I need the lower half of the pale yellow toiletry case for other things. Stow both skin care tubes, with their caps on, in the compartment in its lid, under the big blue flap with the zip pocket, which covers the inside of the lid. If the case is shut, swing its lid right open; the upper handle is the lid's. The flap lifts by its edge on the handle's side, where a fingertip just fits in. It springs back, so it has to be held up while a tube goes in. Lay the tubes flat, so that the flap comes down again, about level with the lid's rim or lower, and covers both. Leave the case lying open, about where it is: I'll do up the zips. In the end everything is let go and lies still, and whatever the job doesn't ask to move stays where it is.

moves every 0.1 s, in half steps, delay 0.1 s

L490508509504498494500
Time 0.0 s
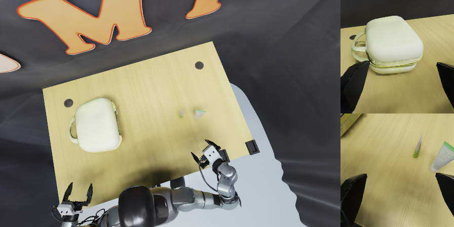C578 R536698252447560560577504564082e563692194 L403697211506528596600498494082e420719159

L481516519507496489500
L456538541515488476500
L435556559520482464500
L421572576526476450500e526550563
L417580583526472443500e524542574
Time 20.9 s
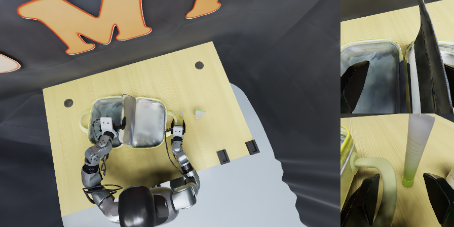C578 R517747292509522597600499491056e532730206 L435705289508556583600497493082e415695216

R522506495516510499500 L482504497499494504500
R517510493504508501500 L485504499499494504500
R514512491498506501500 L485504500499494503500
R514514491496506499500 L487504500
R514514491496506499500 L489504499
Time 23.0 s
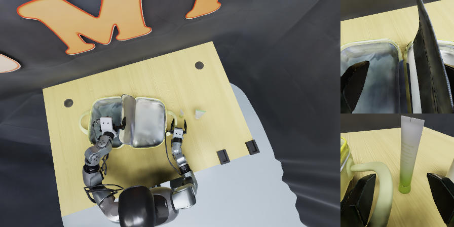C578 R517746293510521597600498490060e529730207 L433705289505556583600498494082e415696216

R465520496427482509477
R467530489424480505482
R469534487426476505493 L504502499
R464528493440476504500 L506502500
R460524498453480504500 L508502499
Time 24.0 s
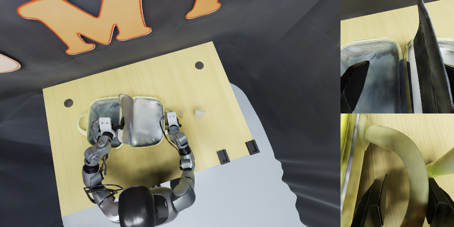C578 R504752297494576565599495515033e525720231 L432706289503556582600499496082e415696216

R440490523503484510500 L504498501
R461490515503488510500 L504498501
R476486510505492509500
R480484509506494511500
R479484507505494509500
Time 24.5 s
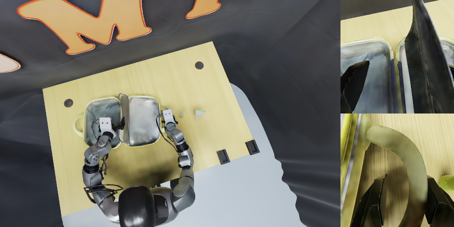C578 R501753299490576564598496519033e523718234 L432706289504556583600499496082e415696216

R479484507505494509500
R478486505504496507500
R478486505505496509500
R477486505505496509500
R478486505504496507500
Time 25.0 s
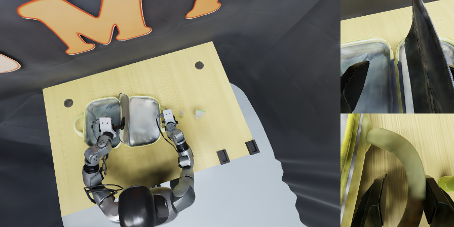C578 R501753300489575565598497520033e524718234 L432706289504556583600499496082e415696216

R484490503502496506500
R488492502
R490494501
R494498500
R496500499
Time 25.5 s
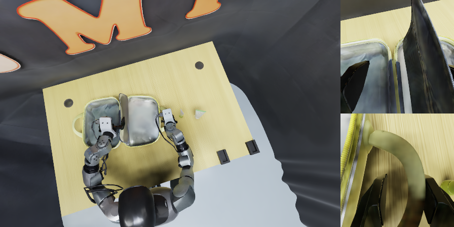C578 R499751300487574566598498521033e523717235 L432706289504556583600499496082e415696216

hold
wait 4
R491504505
R483506512500496500500
R477508514
R480512515501496496500
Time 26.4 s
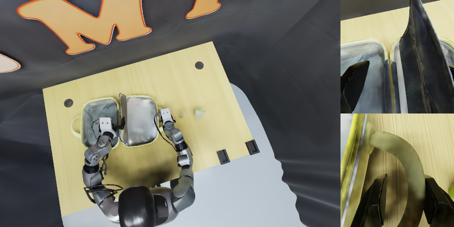C578 R495752302483574565597501524033e522717236 L432706289504556583600499496082e415696216

R487510512
R495508510
R512506505501500497506
R526504502501500497506
R529492499501502496505
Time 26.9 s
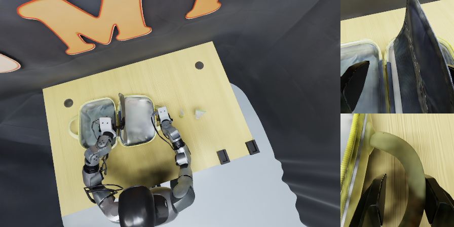C578 R492753303481574565597502526038e520715237 L432706289504556583600499496082e415696216

R528480495
R522468489503504497500
R522460489506504498500
R527434479517504501500
R530410469526504502500
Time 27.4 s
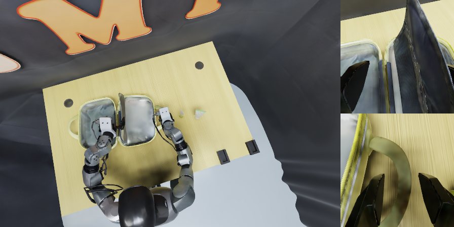C578 R495745301481571568597501526040e524717234 L432706289504556583600499496082e415696216

R555412461537508505508
R573426458544512507508
R600462460549514508509
R610482465553516508505
R598510479550514505507
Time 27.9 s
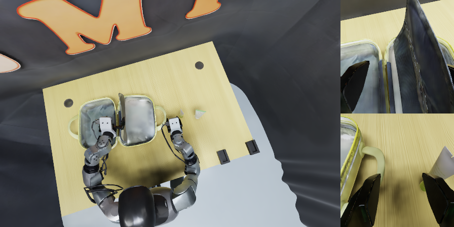C578 R512736291483548586598501519051e534724219 L432706289504556583600499496082e415696216

R577522492550510505505
R552540506545506502505
R538562509537506499500
R525558507527504493500
R521552502518502492500
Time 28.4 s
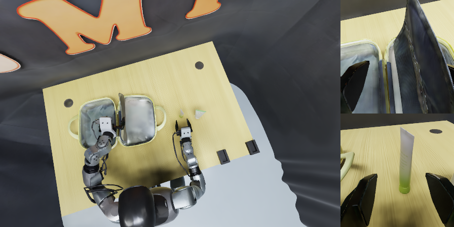C578 R521744292485519597599504514057e538728202 L432706289504556583600499496082e415696216

R516530497510502491500
R513518496504502492500
R513510494499502492500
R512512492498502494500
R510512493498502494500
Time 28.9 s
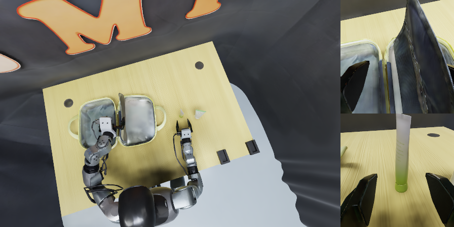C578 R521747292485514598599503514057e535729202 L432706289504556583600499496082e415696216

R511510494498502492500
R509510495496502495500
R507508496
R503504497
hold
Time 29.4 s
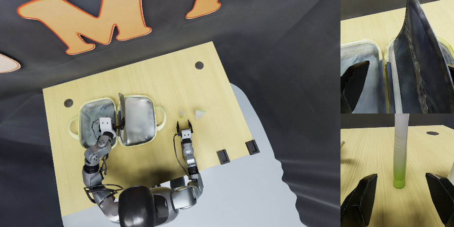C578 R522748292486516598599501514057e535729202 L432706289504556583600499496082e415696216

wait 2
R497502516504502501500 L496498499
R494504533509506501500 L491498499
R492512555511508501494 L482498497
R495516564510510499494 L474498498501500502500
R501516554504506499488 L472498498
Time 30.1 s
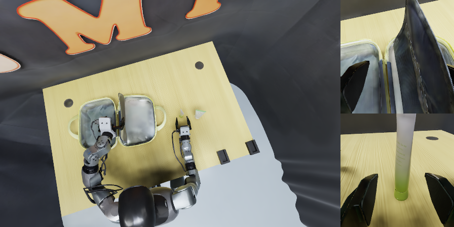C578 R520748300489509599599500511052e532729208 L431705288505556583600499494082e414696215

R502518539500504500488 L475500500500500500500
R502512518498500501488 L483502499
R501506508500500500488 L487502500
R496502501500500500488 L492502501
R497500503500500500488 L489504499
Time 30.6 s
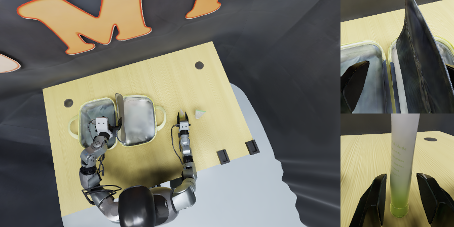C578 R521751305492509599600500508030e528729215 L429705288507556583600498493082e413695214

R495498504500498500488 L491502499
R497498503500498500488 L491502499
R497498503500500500488 L494504500
R498498501500500500494 L494504500
R498498501500500500494 L496502499
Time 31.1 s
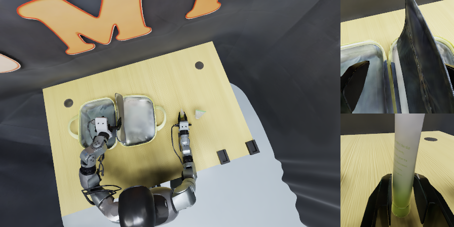C578 R521751305492509599600500508022e529729215 L428705288506556583600499494082e413695214

R496478499500498500494 L496502499
R494458496500500500504
R483422487492498501500
R473398481482498502500
R469408481482496502500
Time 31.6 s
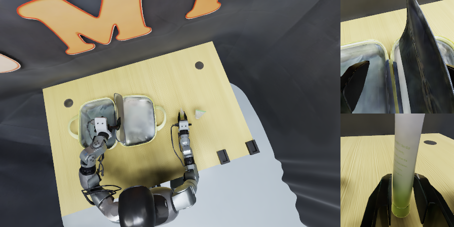C578 R519740304491514599600498509022e532728213 L427705288505556583600499495082e413695214

R471438482484496501500
R490474488490500501500
R497486497
R502494499
R503494501
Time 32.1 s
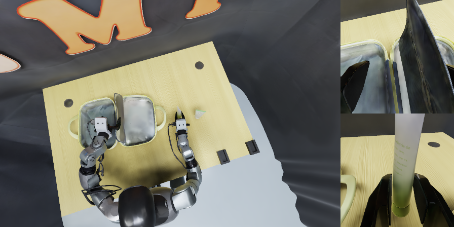C578 R515733301489521597599499511022e535727213 L428705288505556583600499495082e413695214

R503494501
R503494501
R502494499
R502496499
hold
hold
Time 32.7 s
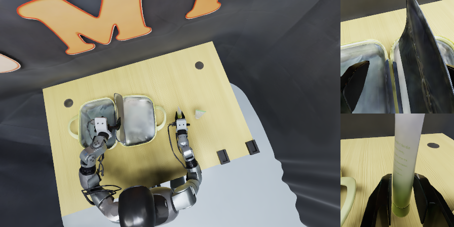C578 R516732302490520597599499511022e534727214 L428705288505556583600499495082e413695214

hold
R488496495497494509506
R478490490495490518500
R447476477485478538500
R420466467478468555500
R390466458463458560500
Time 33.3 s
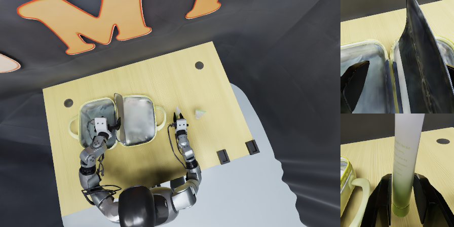C578 R509729299476524594596520519022e532727216 L428705288505556583600499495082e413695214

R372470455453452557500
R354498452440446536500
R348524450431442520500
R352562451428444498500
R358584449428448485500
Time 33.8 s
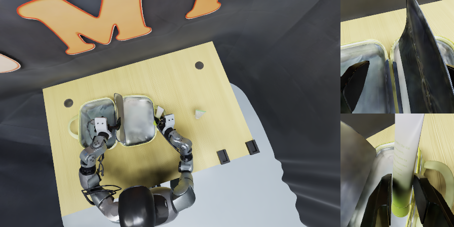C578 R477726291438545564576556534022e520722229 L428705288505556583600499495082e413695214

R370606447433460473500
R378614447437468468500
R401616452450482468500
R423612462463492470500
R456592474479498479500
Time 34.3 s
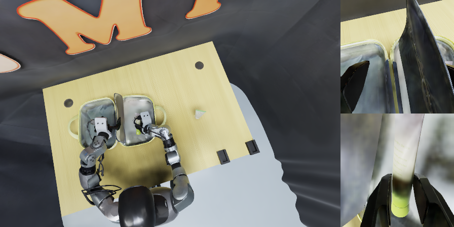C578 R451747280439575524579556527022e506712239 L428705288505556583600499495082e413695214

R484570490492500488500
R494544500
R488526502
R485518500
R487518500
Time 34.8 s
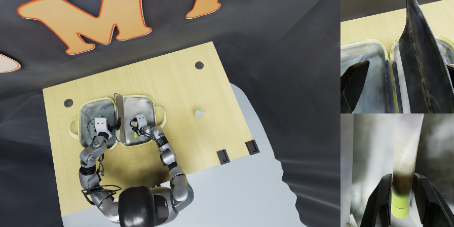C578 R448757280442578521581554524023e501708240 L428705288505556583600499495082e413695214

R493514498499498496514
R497510497499498496514
R497502497501498497508
hold
hold
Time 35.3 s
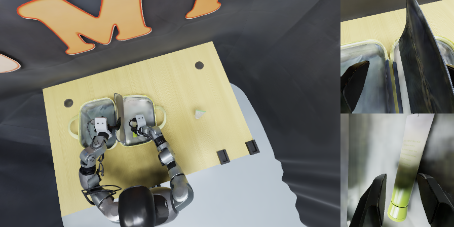C578 R447758280442579521581554523035e499706240 L428705288505556583600499495082e413695214

hold
hold
hold
hold
hold
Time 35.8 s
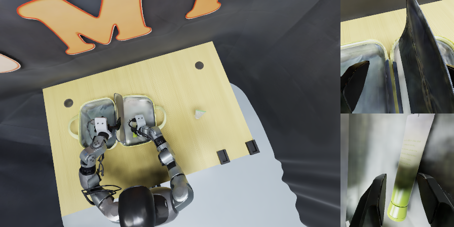C578 R447758279443579521582553524035e500708240 L428705288505556583600499495082e413695214

hold
R510488497
R517474493
R535444499509500503500
R549420509521500506500
R571404524542502506505
R584402532554504504505
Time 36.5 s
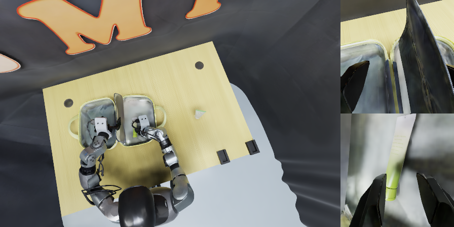C578 R457750280445579529583547529036e508715236 L428705288505556583600499495082e413695214

R603410532561512501500
R614416529563518499500
R626432521560526496505e592534452
R634442518554530493505e598524446
R633456510546534492512
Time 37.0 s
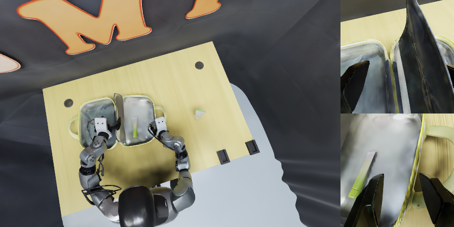C578 R487737286460561568591526531043e523724226 L428705288505556583600499495082e413695214

R630464507541534489510
R646476510535542485507
R652482508532544483500
R654490508532544483500
R656496507532544481500
